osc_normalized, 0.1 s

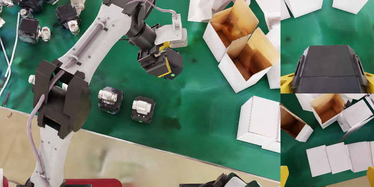R 217 -408 328, 43 -26 -87, -49 -87 1, 94. L 356 -87 168, -23 -64 -74, -97 9 23, 66. Camera -11 4 864, 36 -2 -93, -1 -100 2

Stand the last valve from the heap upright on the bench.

[0.000, 0.000, 0.000, 0.000, 0.000, 0.000, -1.00, -0.117, -0.057, -0.005, 0.188, -0.068, -0.047, -0.05]
